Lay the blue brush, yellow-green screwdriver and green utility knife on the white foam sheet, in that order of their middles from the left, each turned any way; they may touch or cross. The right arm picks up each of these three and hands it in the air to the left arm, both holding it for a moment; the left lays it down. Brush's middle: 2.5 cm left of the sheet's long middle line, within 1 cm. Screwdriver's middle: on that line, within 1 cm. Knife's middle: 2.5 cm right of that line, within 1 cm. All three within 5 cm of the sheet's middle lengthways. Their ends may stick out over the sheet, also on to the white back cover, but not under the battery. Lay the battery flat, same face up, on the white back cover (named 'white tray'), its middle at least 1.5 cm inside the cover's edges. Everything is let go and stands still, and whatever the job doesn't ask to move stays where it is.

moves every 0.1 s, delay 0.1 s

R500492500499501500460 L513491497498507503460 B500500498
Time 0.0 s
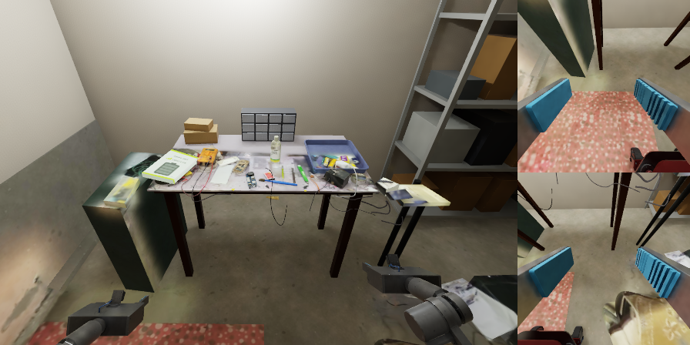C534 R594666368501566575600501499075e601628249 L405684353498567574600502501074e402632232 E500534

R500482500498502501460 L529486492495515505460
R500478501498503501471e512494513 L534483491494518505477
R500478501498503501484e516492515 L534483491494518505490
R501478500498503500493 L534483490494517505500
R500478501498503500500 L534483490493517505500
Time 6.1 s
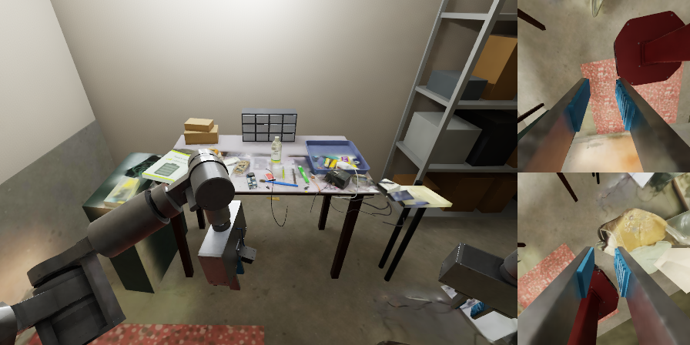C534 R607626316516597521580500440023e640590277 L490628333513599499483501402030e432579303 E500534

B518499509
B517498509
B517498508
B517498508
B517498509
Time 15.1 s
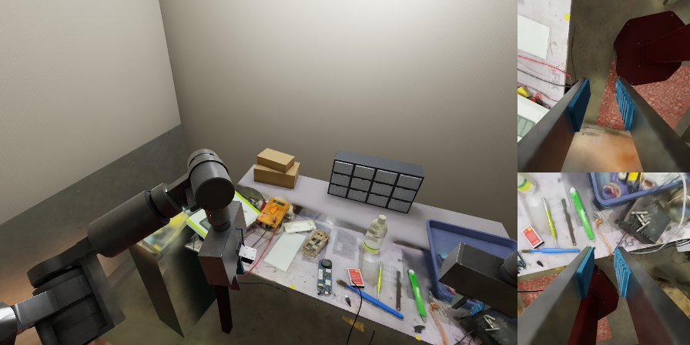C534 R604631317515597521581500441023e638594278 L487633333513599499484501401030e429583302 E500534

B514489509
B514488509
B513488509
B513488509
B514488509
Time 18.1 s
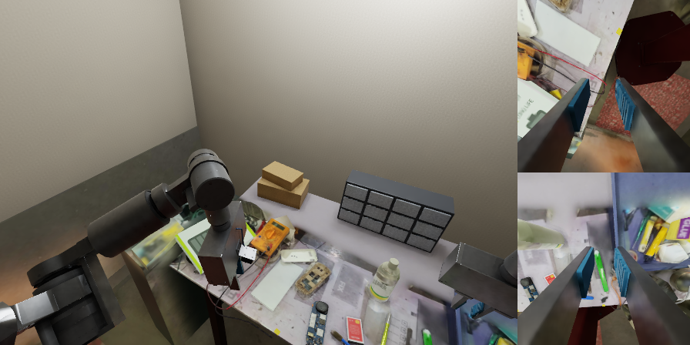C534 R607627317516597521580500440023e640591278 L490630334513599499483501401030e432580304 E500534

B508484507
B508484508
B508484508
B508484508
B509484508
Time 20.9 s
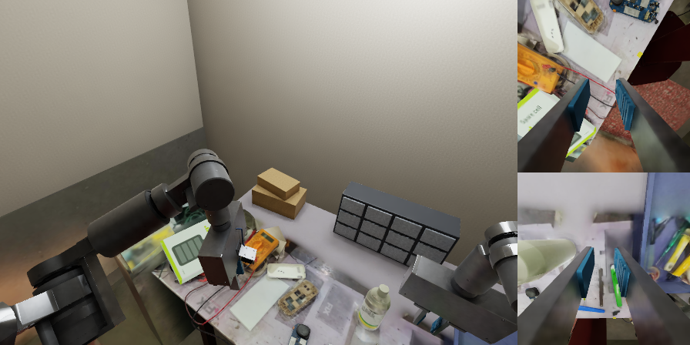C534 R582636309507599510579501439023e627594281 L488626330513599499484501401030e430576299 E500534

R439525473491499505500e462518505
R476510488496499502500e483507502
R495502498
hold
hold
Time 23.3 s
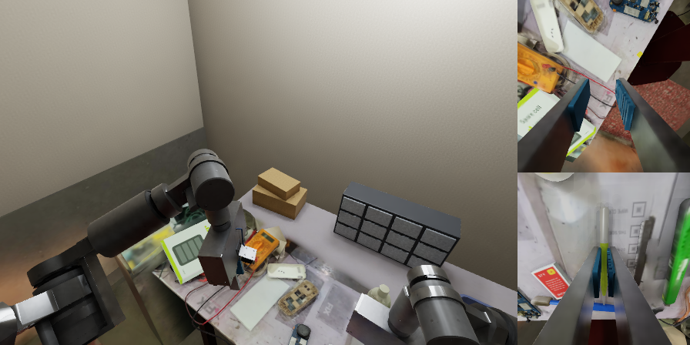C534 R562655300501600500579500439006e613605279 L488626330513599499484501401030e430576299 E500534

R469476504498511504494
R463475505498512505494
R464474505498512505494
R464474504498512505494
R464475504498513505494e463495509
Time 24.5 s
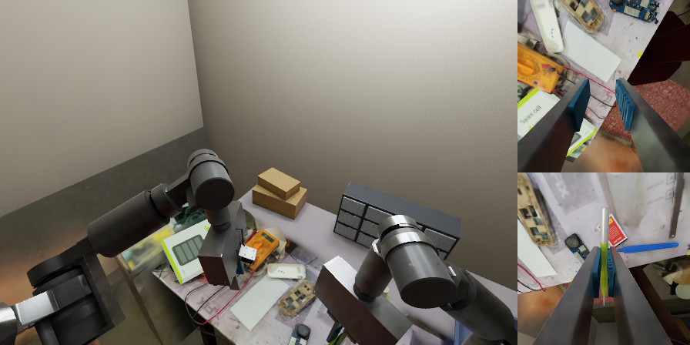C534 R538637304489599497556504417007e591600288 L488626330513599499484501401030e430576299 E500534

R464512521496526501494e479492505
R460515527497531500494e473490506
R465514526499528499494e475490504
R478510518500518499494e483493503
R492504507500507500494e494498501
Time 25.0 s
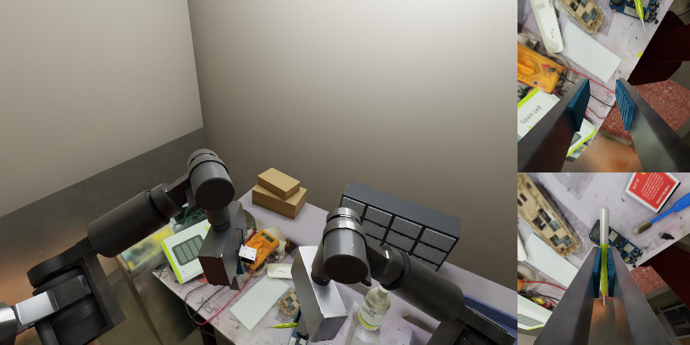C534 R522643315488599498514500401007e582597290 L488626330513599499484501401030e430576299 E500534

hold
hold
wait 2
L505503498501499498500e498506499
L517511493502495493500e496520494
L530519485502490487500e494535488
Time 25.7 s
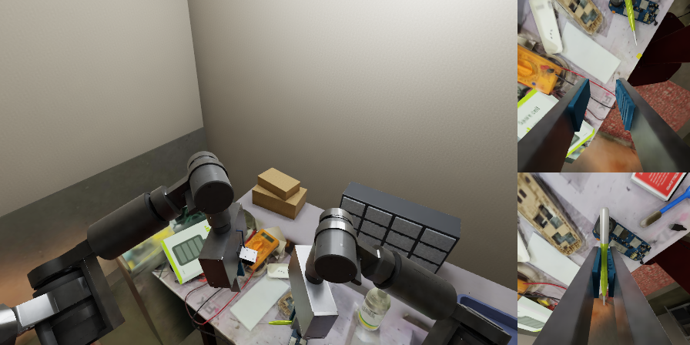C534 R521644316488599498510500401007e580596291 L490627329515599500486502401030e429579298 E500534

L539520475500487483500e493544482
L541514469498487481500e493544479
L535506470497489482500e493537479
L521502479497493488500e495524485
L507501491499498495500e498510494
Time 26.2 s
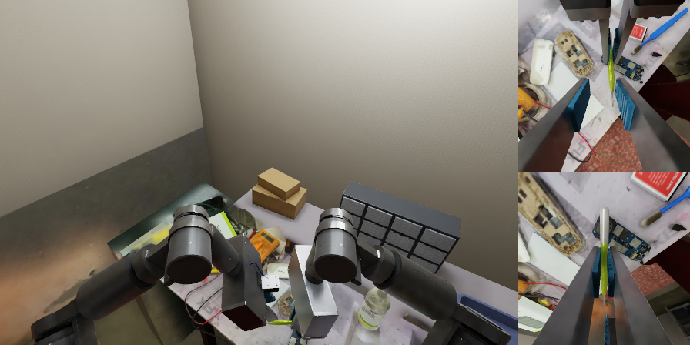C534 R520644316488599498510500401007e580596291 L508634317543590505509501400030e426598290 E500534

L501500498
hold
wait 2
R498491502
R496483503
R495482502
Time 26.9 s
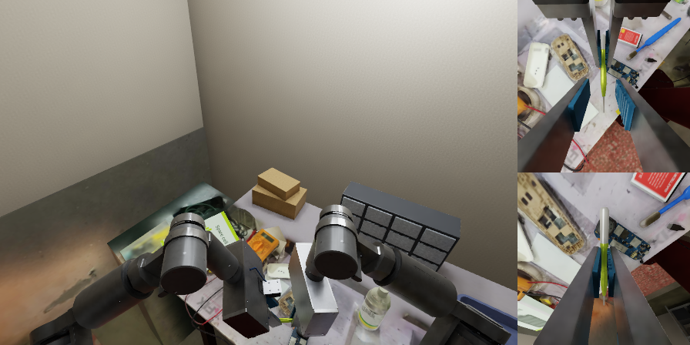C534 R520642316488599499510500400007e580595291 L509634315546589505510501400030e426600288 E500534

R497484500
R498490500
R499496500
hold
Re497503498
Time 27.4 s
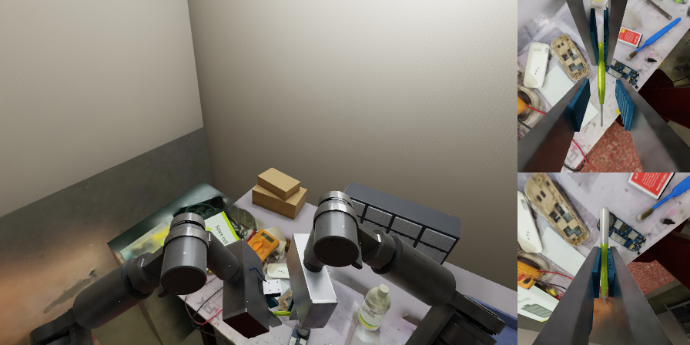C534 R519636317488599499510500400007e578591293 L509634315546589505510501400030e426600288 E500534

Re497503498
hold
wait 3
L500500501
L500500502
L500500502499500500471
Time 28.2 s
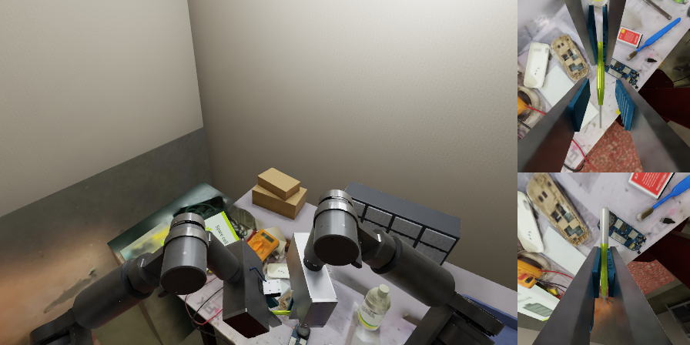C534 R519636317488599499509500400007e577592293 L509634315546589505510501400030e426600288 E500534

L500500501499500500471
L500500500500500500493
L500501500500500500494
L500501500500500500494
L500500500500500500494
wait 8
R500500500500500500525
R500500500500500500525
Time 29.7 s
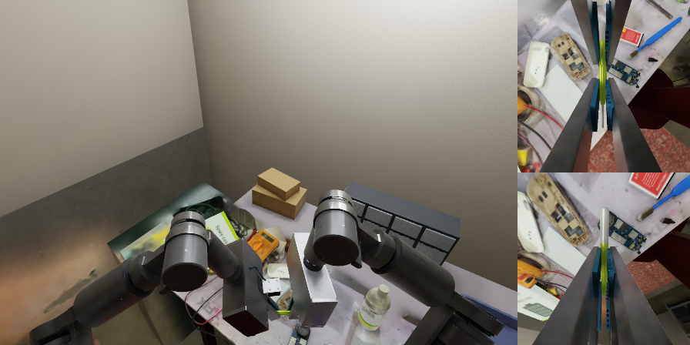C534 R519636317488599499510500400013e577592293 L509634316546589505510500400007e426600288 E500534

R500500500500500500510
hold
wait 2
R502487500
R503474500
R514474494500495501500
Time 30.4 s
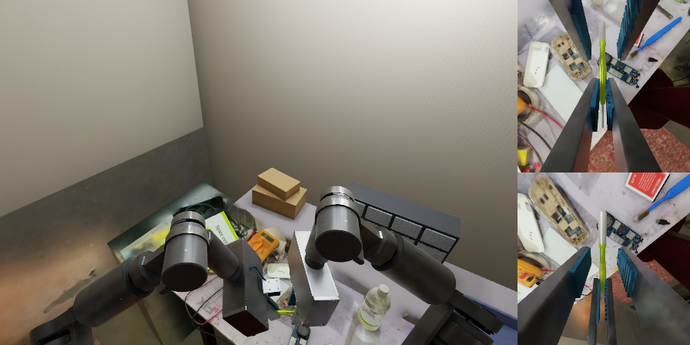C534 R520632316488599498510499400031e578591293 L509634316546589505510500400007e426600288 E500534

R525479487499489501500
R529481486499488501500
R528481486499488502500
R529481485499487502500e513502501
R529481485499487501500e512500501
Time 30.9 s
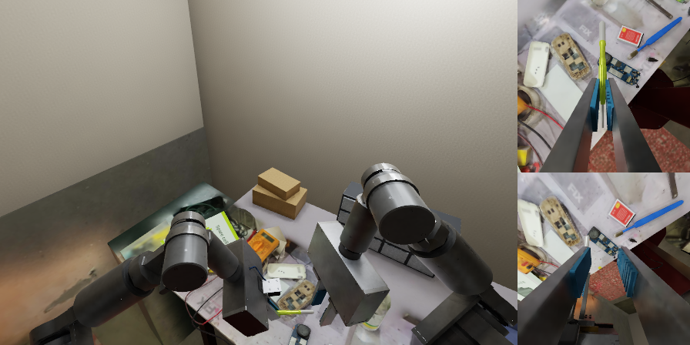C534 R532621310486599494529498404031e584589296 L509634316546589505510500400007e426600288 E500534

R516489492500493501500
R504497499
hold
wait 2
L500502502500497500494e500502498
L497507509501491500494e499508494
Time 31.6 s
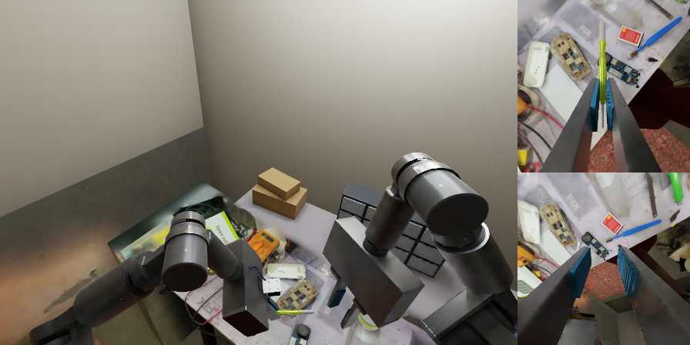C534 R538617307485599492537498407031e587589296 L509634316546589505511500401007e426601288 E500534

L493513516502484499494e497516488
L489517521502477498494e495522483
L486518523502473497494e494524479
L483517522503473495494e494525476
L482515520503474495494e494524475
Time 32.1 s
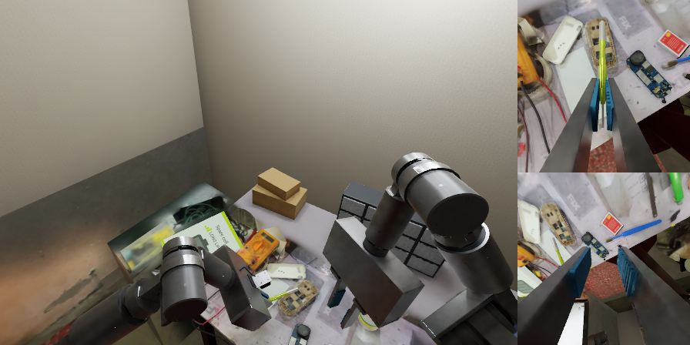C534 R538617307485599492537498407031e587589296 L504641326544586526548502412007e424609281 E500534

L482512516502477495495e495519478
L485507511502482496495e496515482
L490504506501489498494e498509488
L496502502501496499495e499504495
hold
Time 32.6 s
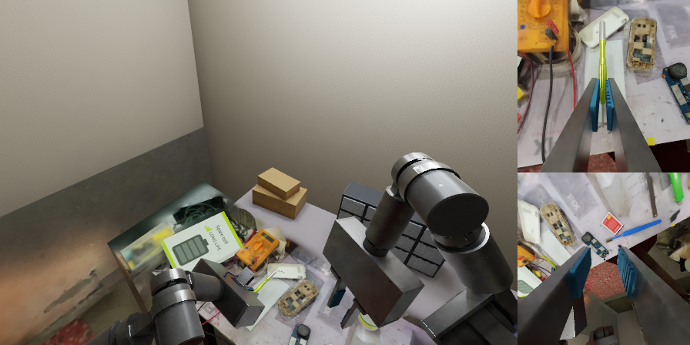C534 R538617307485599492537498407031e587589296 L496645333538582542573501432007e422617271 E500534

hold
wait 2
R502501500e502501500
R507506499500497500500e509504498
R515512499500492501500e519508496
R523517497500489501500e528511493
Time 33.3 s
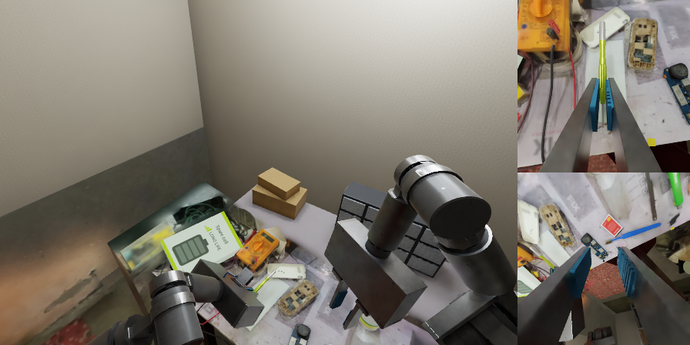C534 R540618307485599492541499409031e590590295 L496645333538582543574501432007e422617271 E500534

R528522495500487501500e534513489
R533525491499485502500e540514485
R537526487499484502500e543513481
R538527483499482501500e544512478
R538527478499482501500e543509475
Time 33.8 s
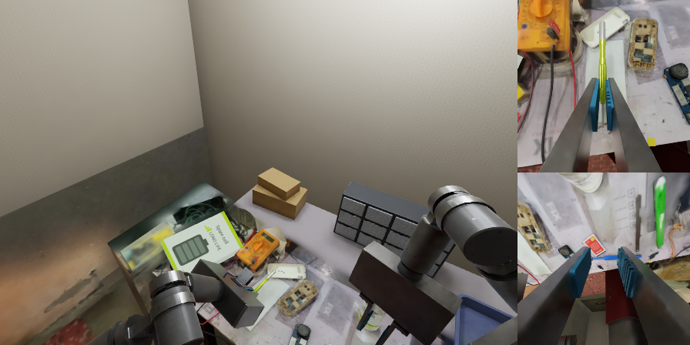C534 R557630302485598487566500425031e609596288 L496645333538582543574501432007e422617271 E500534

R538525475498483501500e542507473
R535522474497483501500e538504473
R531518474497485501500e532501475
R525514477498488501500e527500478
R519510482498491501500e519499483
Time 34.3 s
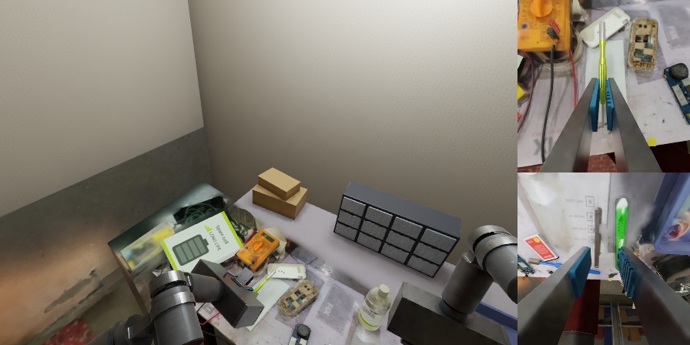C534 R574642290488597479586500449031e628599276 L496645333538582543574501432007e422617271 E500534

R511506489498495500500e511499490
R504502495e504500496
hold
hold
hold
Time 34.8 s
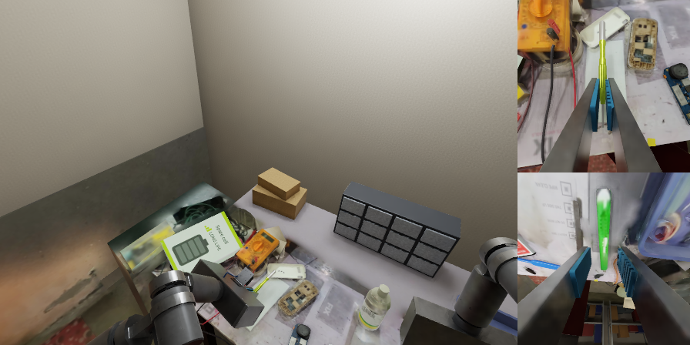C534 R579644286489597476589499455031e633599272 L496645333538582543574501432007e422617271 E500534

hold
R500506500 L501504500
R499512500501500501500 L501508499
R499514499 L501509499
R500514499 L501509499499501500494
R500514499 L502509499
R500512499500499500500 L501508500e504504492
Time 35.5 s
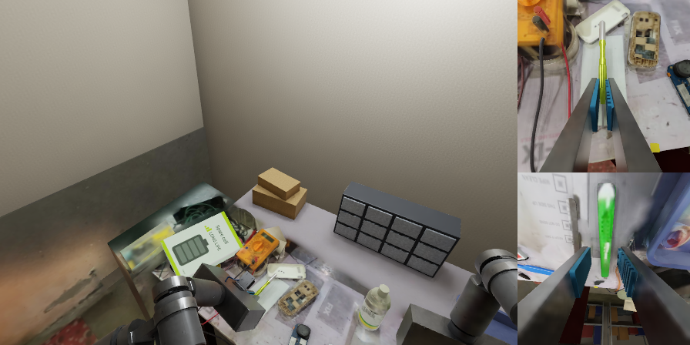C534 R578650285488597477590501455031e634601269 L497649332539582542573500432007e421618270 E500534

R500512500 L500509500e503506490
R500513500 L501512499
R500509499 L501509499
R500505500 L500505500
R501502500500500500469 L500502500500500500514
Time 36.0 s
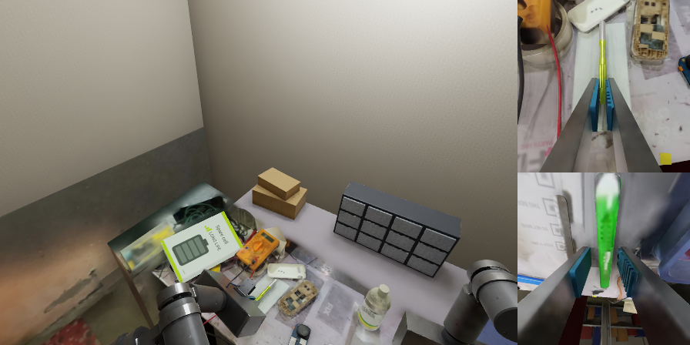C534 R578655285488597477590501456031e634602266 L497654332539582541573500432007e422620267 E500534

R500500500500500500469 L500501500500500500507
R500500500500500500485
R500500500500500500485
R500500500500500500485
hold
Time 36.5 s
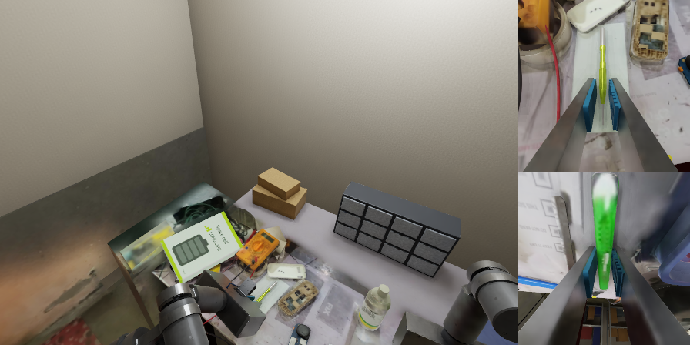C534 R578656285488597477590501456016e634602266 L498654332539582542573500432014e422620267 E500534

hold
R500491500 L500491500
R500482500 L500482500
R496481499500504501490 L507481494500508500521
R492484497500507501490e495503503 L515484487500516500521
R490485496500508501490e493504503 L517485485500519500507
R489485496499508502490 L517485484500519499500
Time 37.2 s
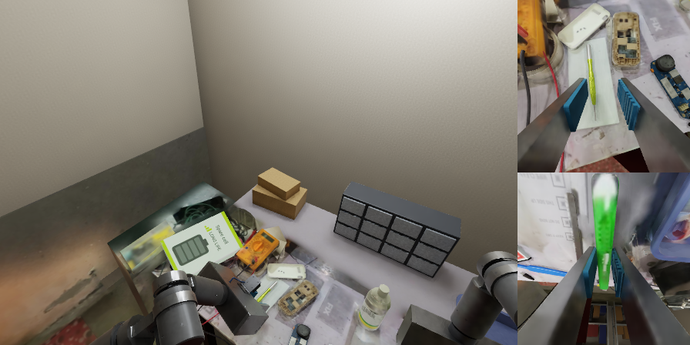C534 R576648284486596478586501449016e633602269 L502646328545582535561500421035e422617271 E500534

R490485496499508502490 L517485485500518499500
R490485496499508501490 L517485485500518500500
R489484496500508501490 L517485484500519500500
R489484496500508502490 L517484484500519500500
R490485496499507502490 L516485485500518500500
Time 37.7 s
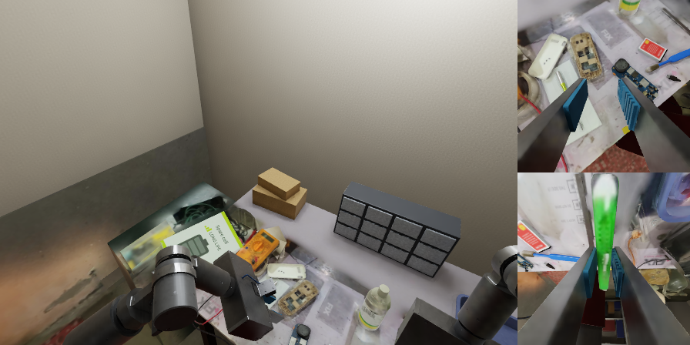C534 R570640282480596479577502436016e631602271 L511639320555582517529501404035e423611279 E500534

R490485496499508501490 L516485485500518500500
R494491498500504501490e493502504 L510491491500511500500
R499498500e495504500 L503496498
hold
hold
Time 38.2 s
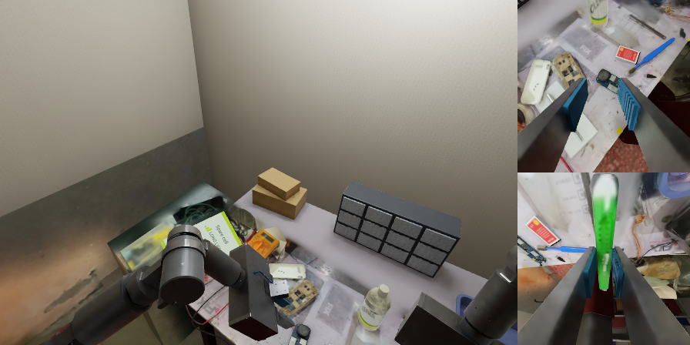C534 R568635281477595480571502430016e628602273 L516634315557582506510501400035e426605284 E500534

hold
R494500505500503500490e496501503
R481502517499509500490e485502510
R466504532498517501490e473504517
R452506544498523501490e461504521
R445509549498525499490e453501524
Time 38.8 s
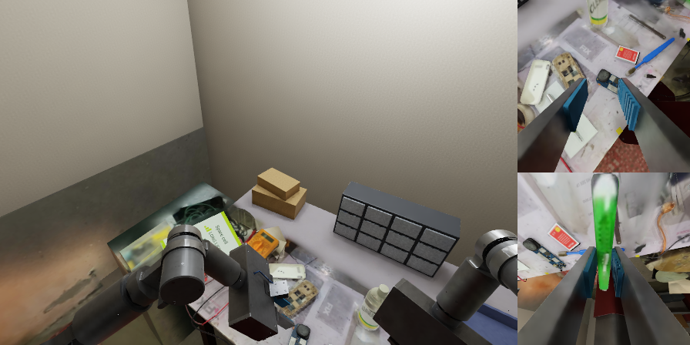C534 R557637290473595483557501418016e620603278 L516634315557582506510501400035e426605284 E500534

R443510548499526497490e448498523
R446509544500525496490e448496519
R453508537501521496490e453495514
R464506528502516497490e463495509
R478503516502509498490e477496505
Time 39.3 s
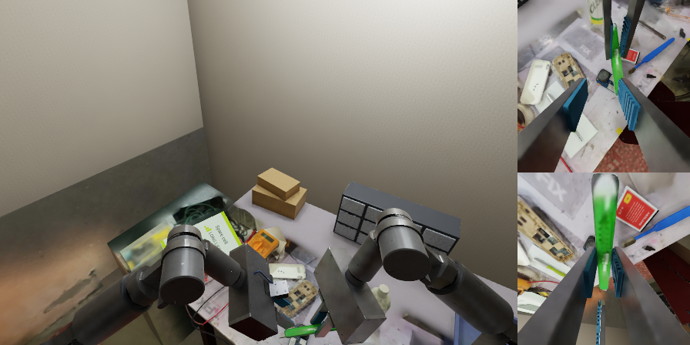C534 R530642313473596495515499401016e596602287 L516634315557582506510501400035e426605284 E500534

R492501506501503499490e491498502
hold
hold
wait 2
R499492502
R497483503
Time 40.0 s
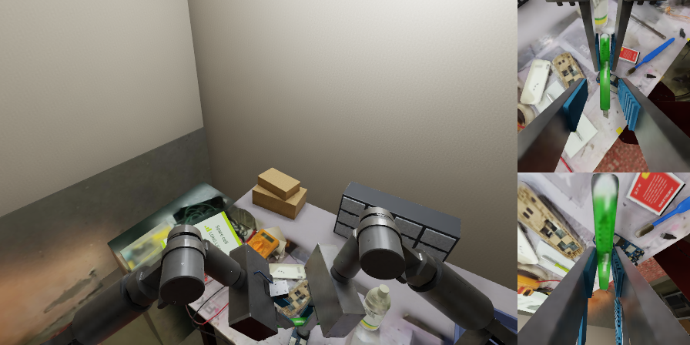C534 R526642316474597497510500401016e591601288 L516634315557582506510501400035e426605284 E500534

R497482502
R497484500
R498490500e490499501
R499495500e491502498
hold
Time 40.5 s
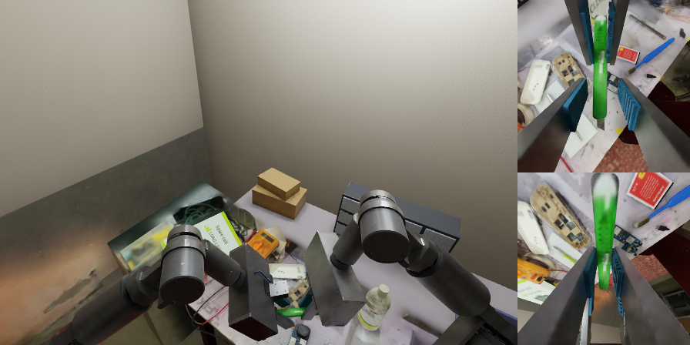C534 R525634317475597498510501400016e588597291 L516634315557582506510501400035e426605284 E500534

hold
hold
hold
L500501500500500500465
L500501500500500500465
L500500499500500500485
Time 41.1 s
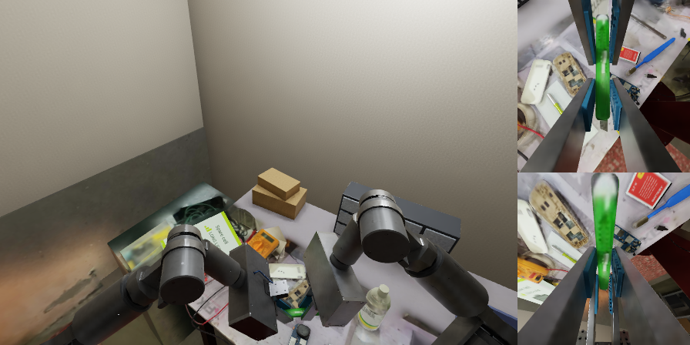C534 R525634316475597498511501401016e587598290 L516634316557582506510501400016e426605284 E500534

L500500500500500500486
L500500500500500500486
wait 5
R500501500500500500514
R500501500500500500514
R500500500500500500507
hold
hold
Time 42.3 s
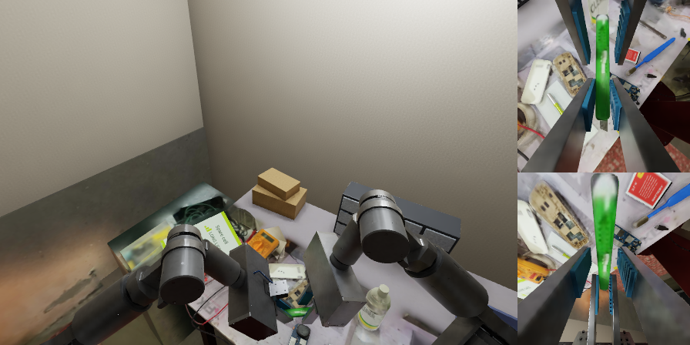C534 R525634317475597498510500401030e587598291 L516634316557582506510501400015e426605284 E500534

hold
R503488500
R507475500
R511474489500505501500
R514479477500511502500
R515481473500512502500
R516481472500512502500e497508495
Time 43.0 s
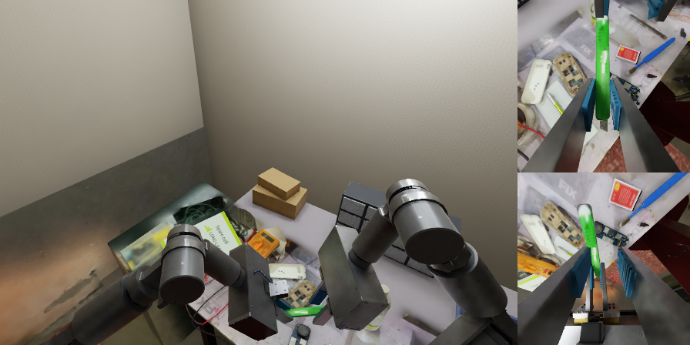C534 R530623310473596500499500400030e588597291 L516634316557582506510501400015e426605284 E500534

R515481472500512502500e498504497
R515481472500512502500
R509489485500506501500
R501497497e503498502
Re504498502
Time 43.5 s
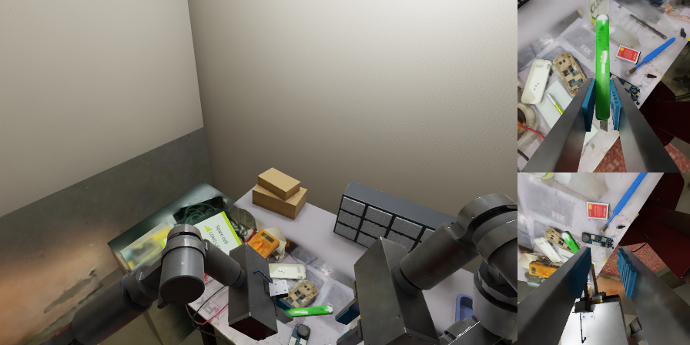C534 R537615299470595505481499402030e587599290 L516634316557582506510501400015e426605284 E500534

hold
hold
hold
L499502501500498500490e500502498
L495507504500494501490e500506495
L491512506500489502490e500511490
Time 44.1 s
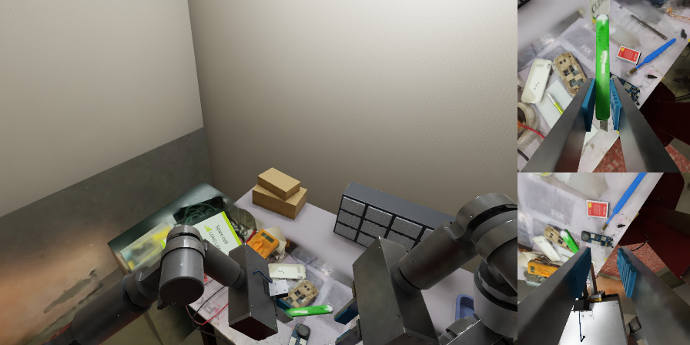C534 R536615299470595505481499402030e587598290 L515634316557582508512501401015e426607282 E500534

L487515508500484503490e500515485
L484516509500481502490e499517482
L481516509501478501490e498519478
L479514508501476501490e499519476
L479510506501477500490e500517476
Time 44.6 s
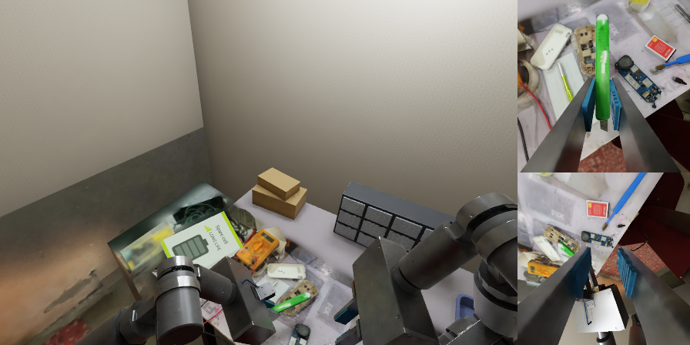C534 R536615299470595505481499402030e587598291 L507642321548583527546502411015e425614274 E500534

L479507504501479498490e499515477
L481505503500481498490e498513480
L485503502500485498490e500509485
L492501501501492499490e499506490
L497501500e499502496
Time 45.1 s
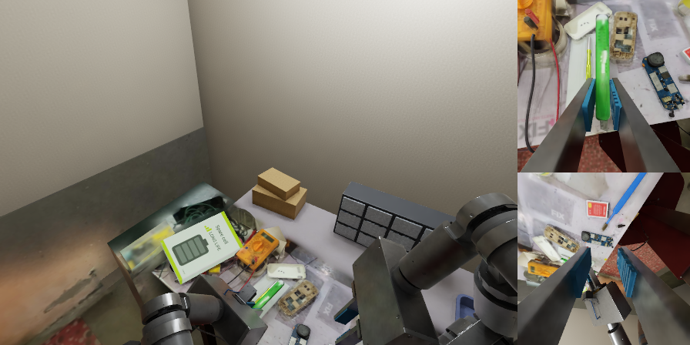C534 R536615299470595505481499402030e587598291 L498644323539582542573501431015e425621264 E500534

hold
hold
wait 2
R501503500500502500500e502502499
R503510500500507498500e505505496
R505519499499513497500e510508494
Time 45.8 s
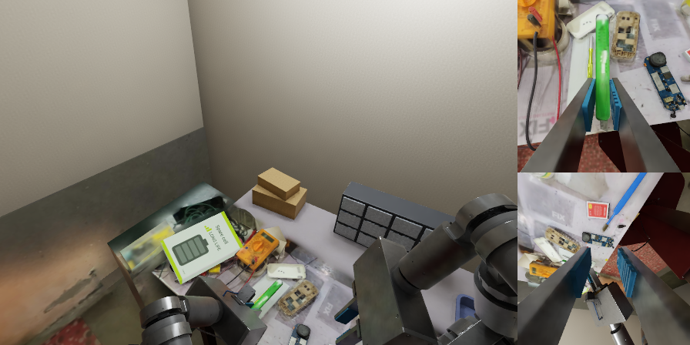C534 R537616299471596506478499402030e588599290 L498644323539582543574501432015e425621264 E500534

R507527496499517496500e514511490
R509533493499520495500e517513488
R509536490499520495500e518514486
R510538485499519496500e519515484
R510537481498518497500e519514483
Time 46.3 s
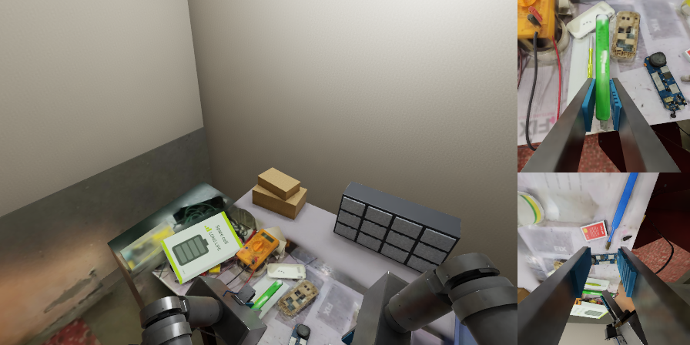C534 R541632296482598512446501416030e596604285 L498644323539582543574501432015e425621264 E500534

R509534479498516498500e517512484
R507529479498513498500e514510486
R505521482498509499500e510507489
R503512489499505500500e507504493
R502505496e503502497
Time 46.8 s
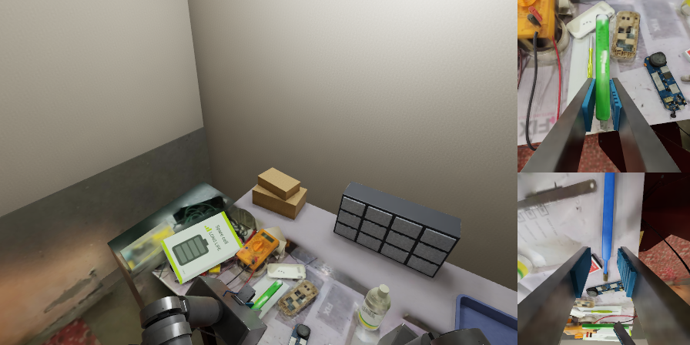C534 R545647286489599513427500432030e603610278 L497644323539582543574501432015e425621263 E500534

hold
hold
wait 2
R499505500 L500506499
R498511499 L500512499
R498513499 L500515499499500500490
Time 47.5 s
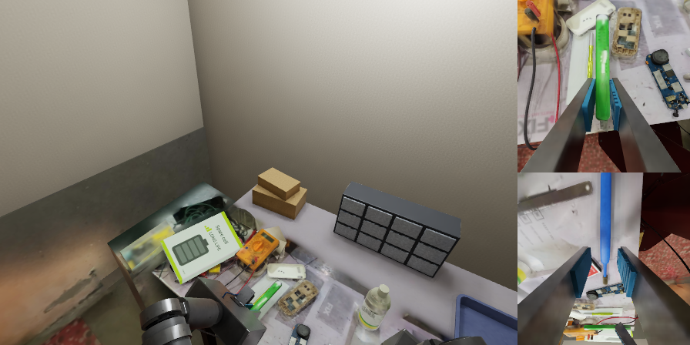C534 R544649285488598513426500432030e604611276 L497646322538582543574501432015e425622263 E500534

R499513500 L500514499
R500507500e498509489 L500508499e503504490
R500508500e497510487 L500508500e504504489
R499512499 L501511500
R500509499 L500509500
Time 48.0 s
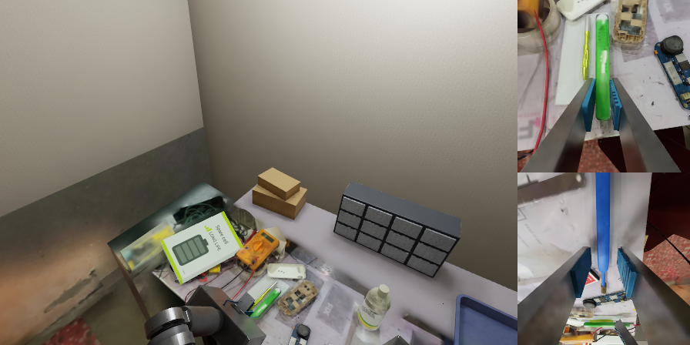C534 R544654285488598513426500432030e605614272 L497652322538582542574500432015e424624259 E500534

R501505500 L500505500
R500502500500499500470 L500502500500500500514
R500501500500499500470e497504495 L500500500500500500507
R500500500500500500486e496504495
R500500500500500500486
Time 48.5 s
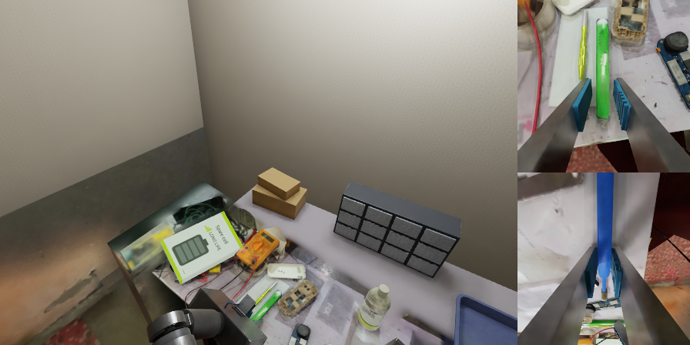C534 R544656285488598513427500432015e606615270 L497654322538582542574500432024e424624258 E500534

R500500500500500500486
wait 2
R500491500 L500491500
R500482500 L500482500
R501480512501495501490 L506480495500507500509
R501480524501491503490 L512481490500514500509
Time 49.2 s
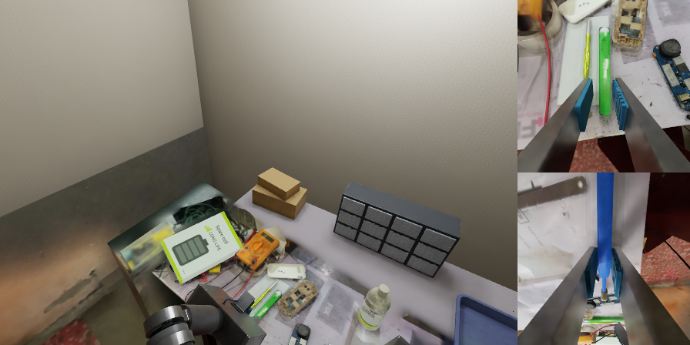C534 R544652285488599512428500430015e604614271 L497650322539582541572500431026e425623260 E500534

R502480528501490503490e504490512 L514481488500516499500e504493512
R502480528502490503490e502491511 L514481488500516499500e504492513
R502480527502491503490 L513481488500515500500
R502480527501490503490 L513481489500515500500
R502480527501490503490 L514480489500516500500
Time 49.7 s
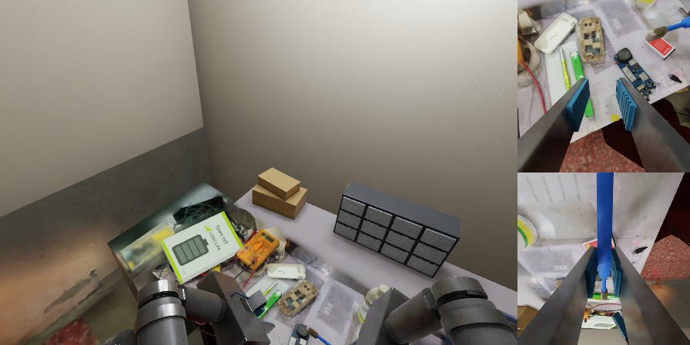C534 R545642299480597511443498418015e606608279 L505640315549582528549500413031e427619267 E500534

R502480527502491504490 L513480488500516499500
R502480527502490504490 L513481488500516499500
R502481527501490503490 L513481488500516500500e500481524
R502480528501491503490e497488511 L513481488500516500500e499479526
R502480528502490503490e494489511 L513481489500516500500
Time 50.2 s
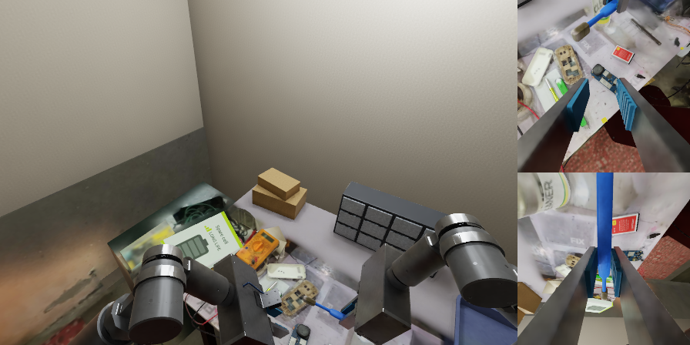C534 R546631314472596509460497408015e610600286 L512629309556582512521500402031e429611277 E500534

R500489515501494502490 L508489494500508500500
R500497504 L502496498
hold
hold
hold
